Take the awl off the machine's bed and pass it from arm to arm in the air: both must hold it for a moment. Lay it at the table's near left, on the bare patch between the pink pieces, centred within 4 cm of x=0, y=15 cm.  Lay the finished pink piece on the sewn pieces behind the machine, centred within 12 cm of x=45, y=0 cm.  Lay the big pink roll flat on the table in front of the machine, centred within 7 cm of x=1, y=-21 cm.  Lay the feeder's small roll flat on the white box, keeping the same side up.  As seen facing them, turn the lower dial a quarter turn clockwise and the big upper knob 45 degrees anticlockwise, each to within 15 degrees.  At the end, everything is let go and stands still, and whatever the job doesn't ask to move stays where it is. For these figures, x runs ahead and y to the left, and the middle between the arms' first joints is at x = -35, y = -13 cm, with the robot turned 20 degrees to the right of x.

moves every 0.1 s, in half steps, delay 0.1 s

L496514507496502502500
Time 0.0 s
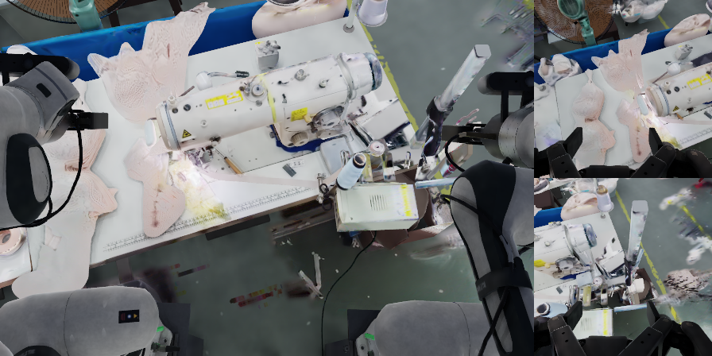C569 R596685345502586551600499498089e579641193 L415686351501587549600502496089e430639200

L493530513493506502500
L483566533483512503488
L475590548476518505488
L470612559469522507480
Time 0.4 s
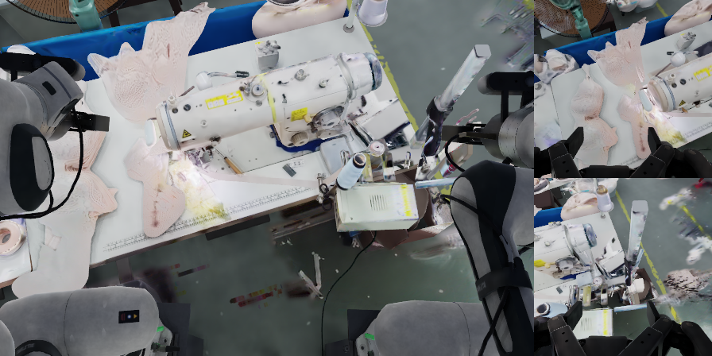C569 R596685345502586551600499498089e579641193 L413696354502591541599503489082e428631209

L468616563468522505490
L467616562468522505480
L465616563469524507490
L471614560469524507480
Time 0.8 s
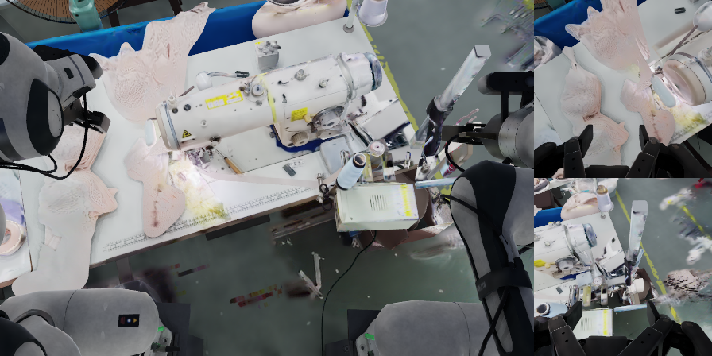C569 R596685345502586551600499498089e579641193 L406721366503598518596503472061e423614243

L475614556469522507490
L489612547480514504490
L501614540492506500500
L512600528
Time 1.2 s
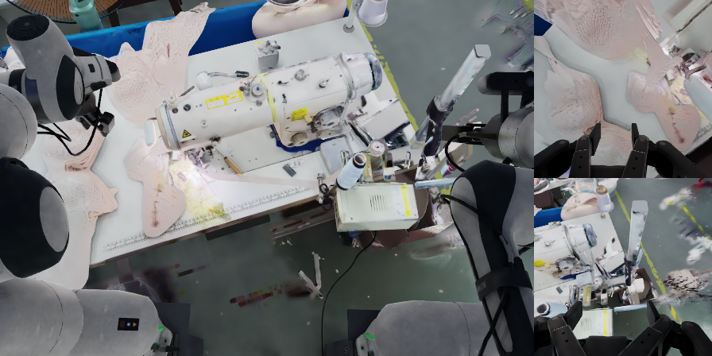C569 R596685345502586551600499498089e579641193 L403746376500600499591500459046e422613278

L516588521
L515556516
L509536511
L503510506
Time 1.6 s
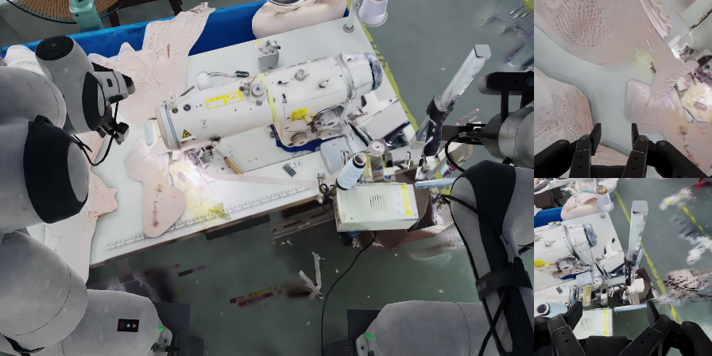C569 R596685345502586551600499498089e579641193 L405762379500600499591500459045e423618293

L503502503
hold
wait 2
L504510504
L507518504
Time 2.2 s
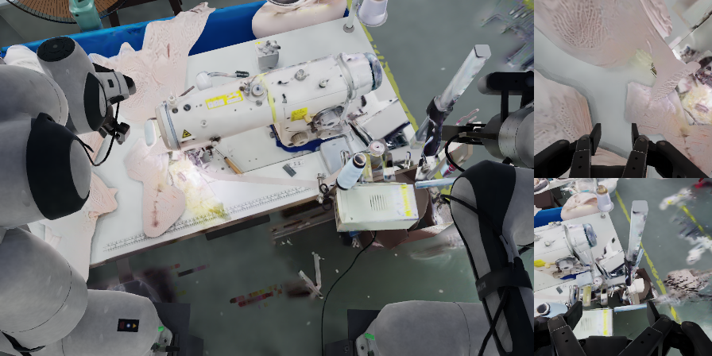C569 R596685345502586551600499498089e579641193 L406763380500600499591500459045e423618294

L516542507
L520558511
L523568511
L517566511501498501500
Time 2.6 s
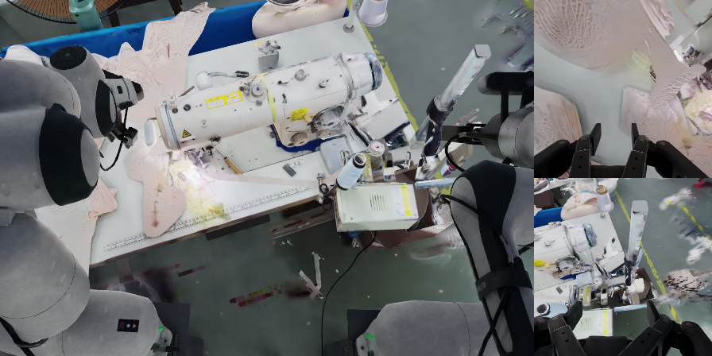C569 R596685345502586551600499498089e579641193 L409772381500600499591500459045e424622301

L510548507
L506536505
L503520503
L500514503
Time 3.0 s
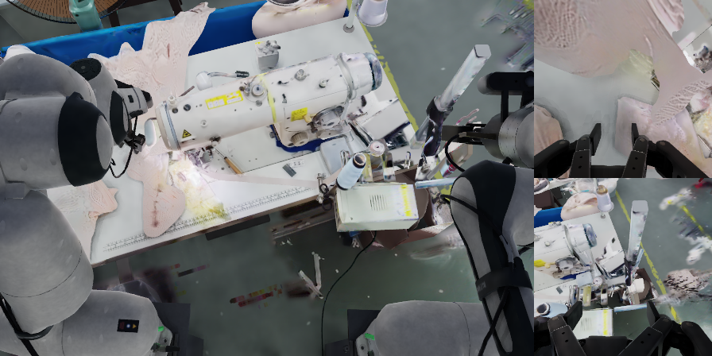C569 R596685345502586551600499498089e579641193 L411782382500600500591500460045e425626308

L499506501
hold
L501502501500500500460
L501502501500500500460
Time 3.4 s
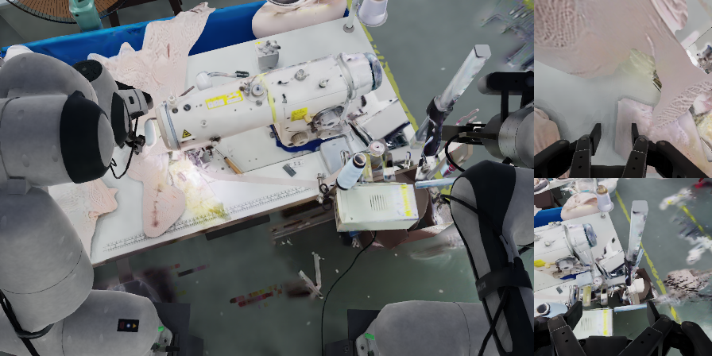C569 R596685345502586551600499498089e579641193 L411783382500600500591500460044e425627310

L500502500500500500460
L500500500500500500467
L499500499500500500477
L499500499500500500487
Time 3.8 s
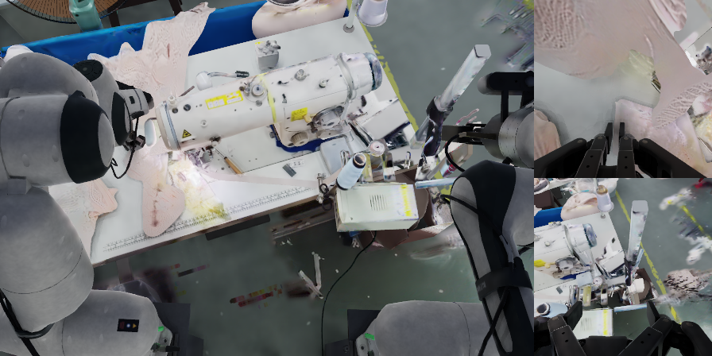C569 R596685345502586551600499498089e579641193 L411783382500600500591500460011e425627310

L499502499500500500491
L501500499500500500491
L500500500500500500491
R485504502497510503500 L499490501
R470506502495518506500 L494478503
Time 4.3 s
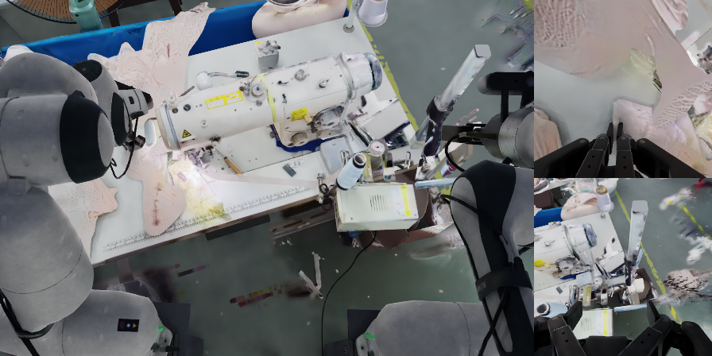C569 R596685345502586550600500496089e578640194 L411783382500600500592500460009e425627309

R431514507489538512491 L486448506
R407520509488558519491 L478426509
R381524510484568520485 L474412514
R377524511482572522493 L477412516
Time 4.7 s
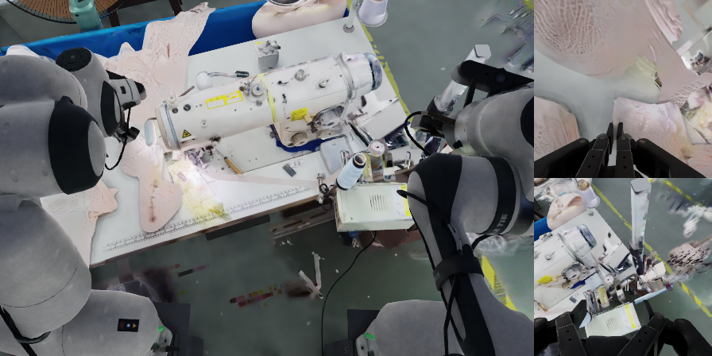C569 R581689346507590542593509464079e573636198 L408772384500600501591500460009e424623303

R373522513481574523486 L480414542
R372522514481574523493 L484412564497502500491
R374524511481574523486 L488422592497504500491
R374524511481574523492 L489434605497506500491
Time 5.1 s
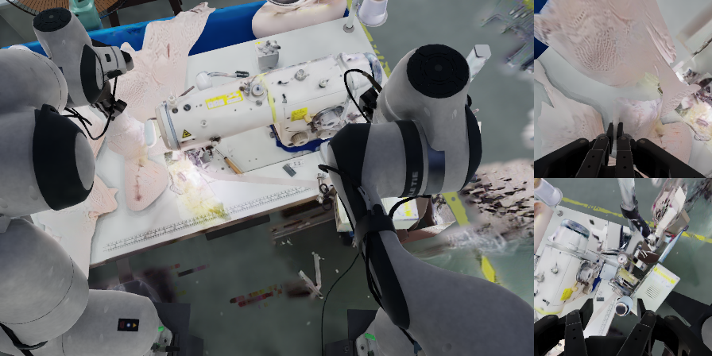C569 R555694348509596525557515419064e562627212 L404754394500600501591500459009e423621299

R373526513482572525486 L490466614
R375528514482572525493 L488488615
R384538513482572525487 L482518620
R390548512481574523492 L480534621
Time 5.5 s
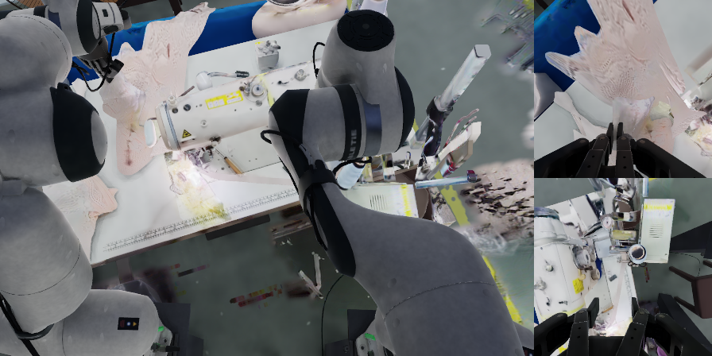C569 R529700350500600509503509400049e555620227 L402748417500600500590500457009e423629311

R403566516491560519492 L480548618
R409574519499548516500 L481550611
R423592515508542512500 L481548597
R433602516509536511500 L483548585
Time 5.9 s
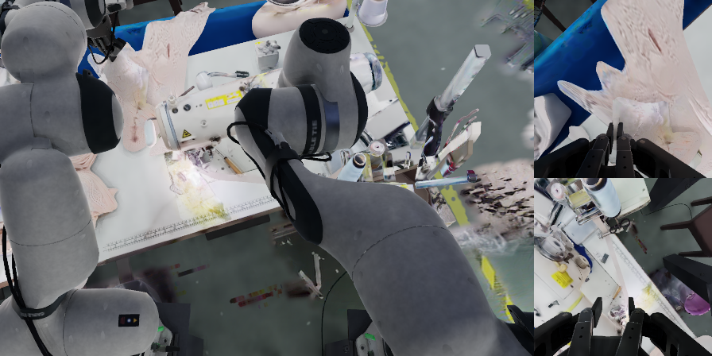C569 R509714353489599506460501408041e552618239 L398759440500600500590500457009e420649329

R443614520509534511500 L485544571
R446618520508536512500 L488540563
R448620520508536512500 L490524543
R446620520509536511500 L494512527
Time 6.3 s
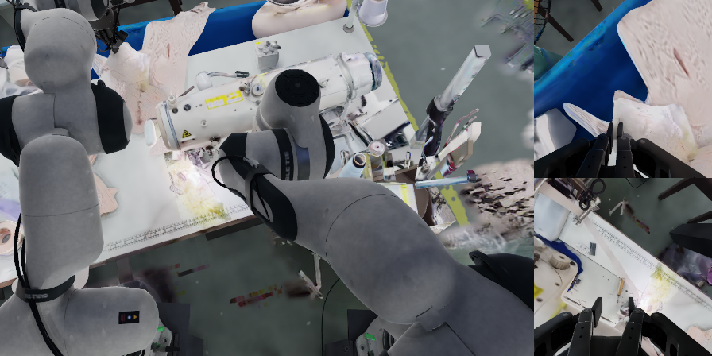C569 R498737356484598514438501422040e550617250 L395769454500600499590500456009e417670339

R448610520507534510500 L498498511
R444614519509536511500e381560537 L499494504
R448606512507532510500e382562521 L500494500
R462596506504526507500e399558518
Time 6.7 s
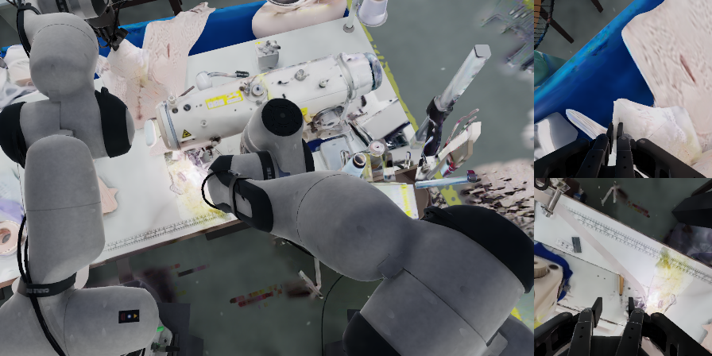C569 R490752359482596522425501434040e543619261 L395770456500600499590500456009e416677340

R480558504502514504500e445536515
R487508505
R494486503
hold
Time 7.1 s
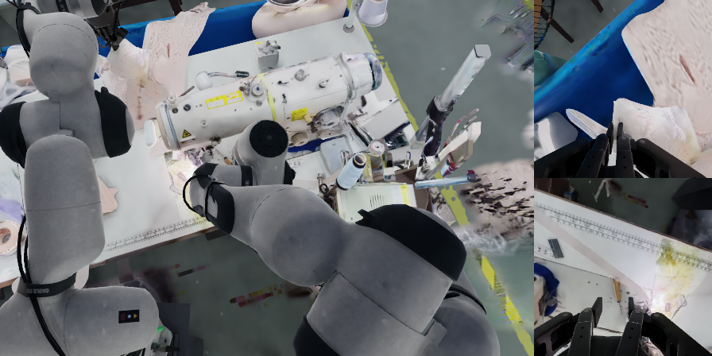C569 R487762360482595525419500441040e532626263 L395770456500600499590499457009e416677340

hold
hold
hold
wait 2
R497510503 L500500500500502500531
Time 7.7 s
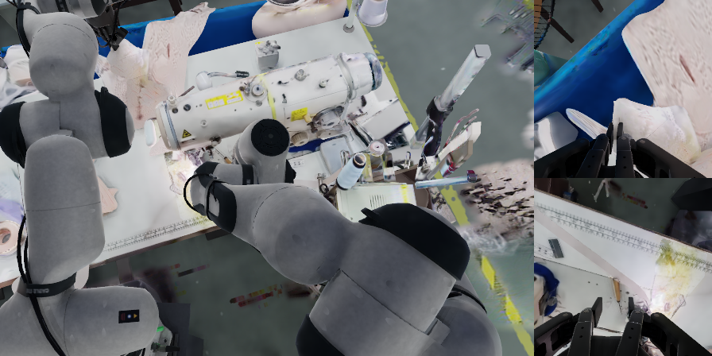C569 R487762360482595525419500441040e532626263 L395770456500600499590500457009e416677340

R497520506500498500500 L500500500500502500531
R493546516500494500500 L500500500500500500530
R491562522500490500500 L499500499500500500521
R487570526501492501500 L497486494500500500512
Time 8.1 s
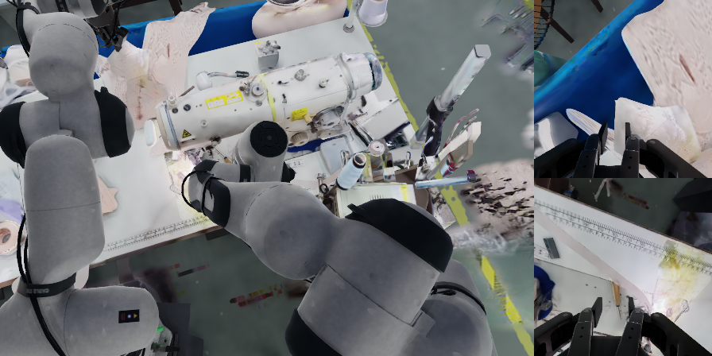C569 R486768361482595524421500439040e528629266 L395770456500600499590500456032e416676340

R485564522 L497474489
R484550515 L493440475
R488540513e468536511 L492418462
R492524509e477526501 L491408437499480501500
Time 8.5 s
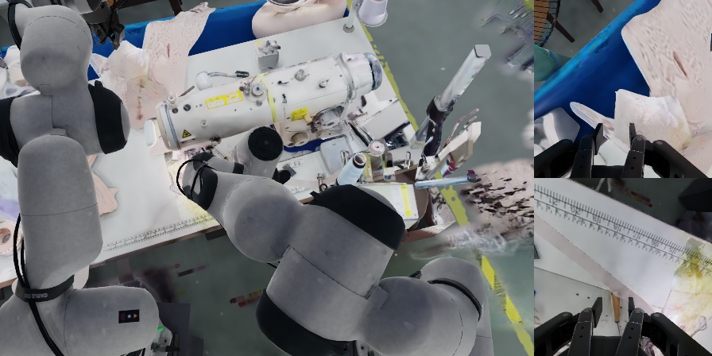C569 R484780365481595524423501437040e520638273 L394761453500600499590499457040e416667337

R493516504 L490416420496460502500
R496502502 L491434404496444502500
L492440400494434500500
R500498500499498501460 L491442396494430500500
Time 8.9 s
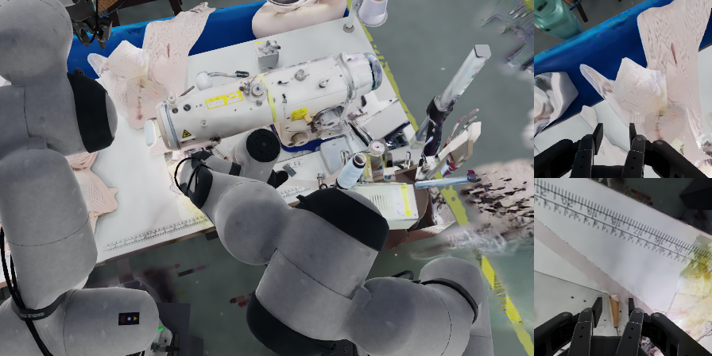C569 R483783366481595524423501437040e517642273 L391744436500600496599499488040e419644326

R499500499499498501460 L491440396494428500500
R500500500499500501462 L492446405494436500500
R497498500500500500472 L494452415496446499500
R499498499500500500481 L497470448497462500500
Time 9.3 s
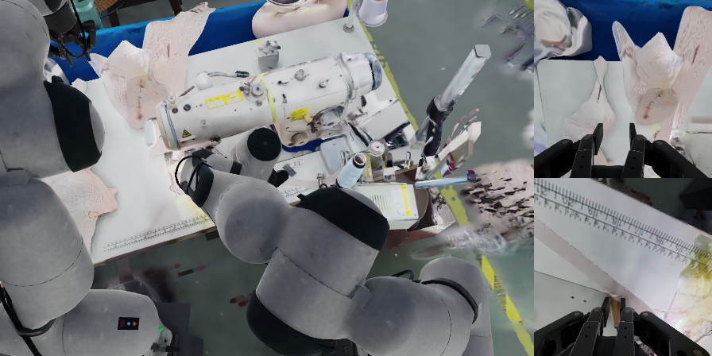C569 R483783366481595524423500436016e517642273 L389732415503600492593500537040e421629311

R499500499500500500488 L499482466499478501500
R503500500500500500488 L500494489499490501500
R503500500500500500488
L497500503
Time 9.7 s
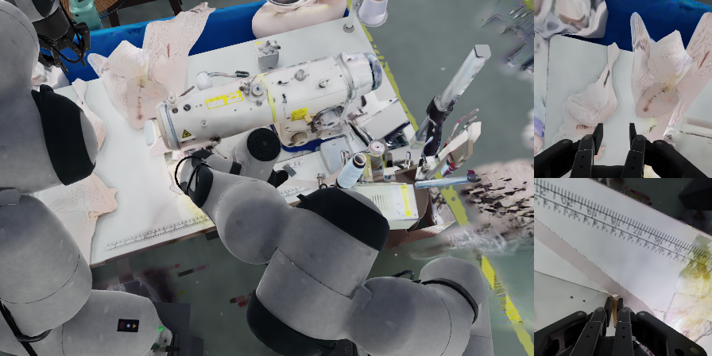C569 R483783366481595524423500436012e517642273 L389728409504600492587501550040e421624305

hold
hold
hold
R501492499 L507496487500496497500
R504482496 L512490473497492497500
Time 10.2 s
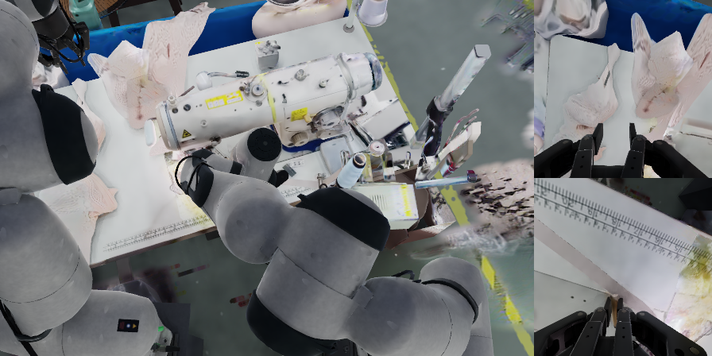C569 R483783366480595524423500436012e518641273 L389728409504600492586501551040e421624304

R509458484 L529476434494484495500
R513442474 L541466407491478492500
R520432437499490499490 L551460384490474490500
R528432411499482499490 L551460381490470490500
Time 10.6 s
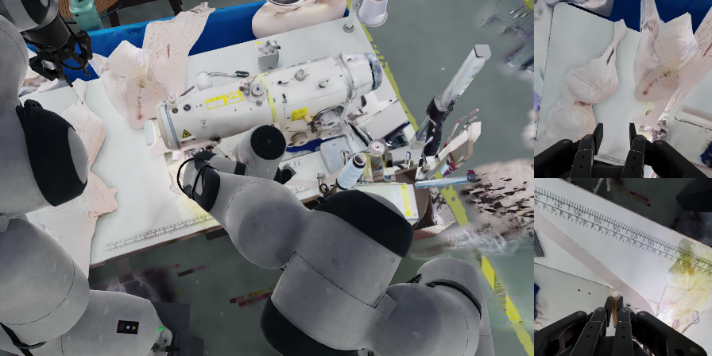C569 R485774362480595523424500435012e524634269 L396723395511599487579499562040e421619294

R523430402500482500490 L561468385488470492500
R511426409500482500490e610430458 L565472389488470492500
R481424430501476499490e601448468 L577482397490474490500
R458418442500472497490 L584488404493476490500
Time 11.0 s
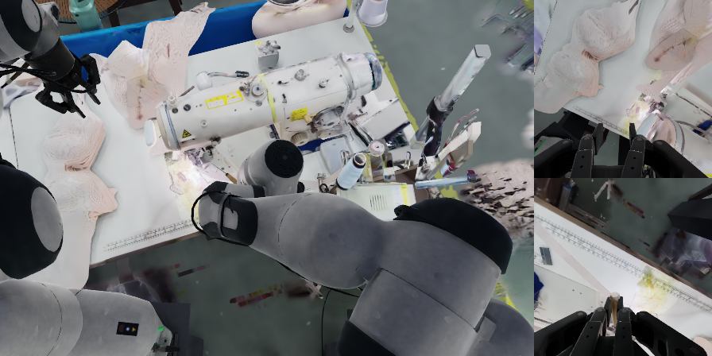C569 R487760345476595520434500425012e543619262 L409716371522596482563500578040e420613272

R432408456499468499490 L597500413495478490500
R421402462497464497490e536488446 L602506420495480490500
R408396464499464499490e516496436 L611514425495480490500
R408394466500466500490e505500436 L614518428495480490500
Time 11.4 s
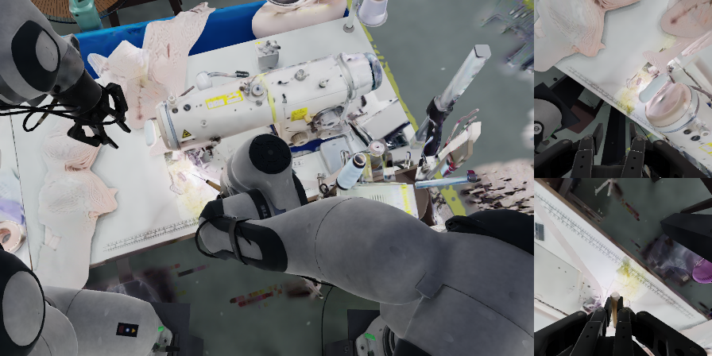C569 R476745337473595515450500413012e554615257 L429715353532593481550500587040e420612253

R447432481500480500490 L604518438497482492500
R486476498499492499490 L590516445498484493500
R494492503 L558510464498490496500
R493492499 L540508477500494497500
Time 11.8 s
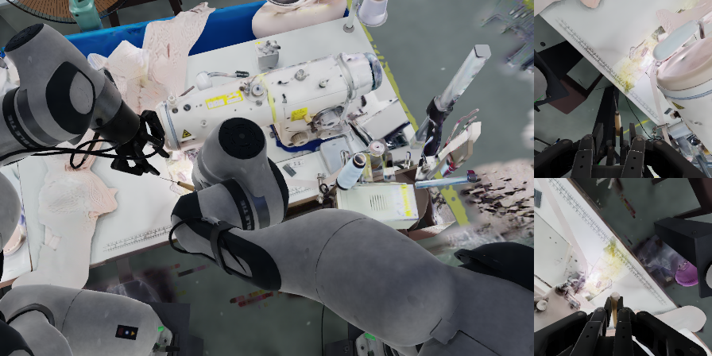C569 R466733333471595511462500407012e555615249 L450718341540590483539500592040e419614241

L514502494
L504502498
hold
hold
